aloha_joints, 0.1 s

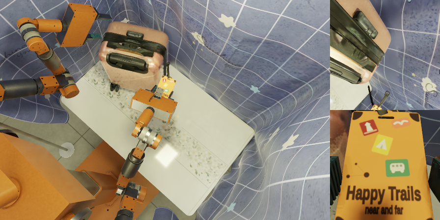R joints 128 -115 -98 -99 -11 91 -10, 549 -27 430, 72 26 -65, 34 -94 1, 64. L joints -135 -100 106 -132 0 128 -95, 552 291 570, 73 -19 -65, 63 -17 76, 88. Camera 269 -284 1439, 21 19 -96, 67 -75 0
[-2.348, -1.745, 1.841, -2.299, -0.007, 2.230, -1.662, 1.00, 2.235, -2.011, -1.710, -1.736, -0.198, 1.590, -0.172, 0.73]

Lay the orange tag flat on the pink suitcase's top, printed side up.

[-2.339, -1.749, 1.849, -2.297, 0.000, 2.226, -1.665, 0.99, 2.372, -2.064, -1.687, -1.696, -0.228, 1.668, -0.174, 0.60]
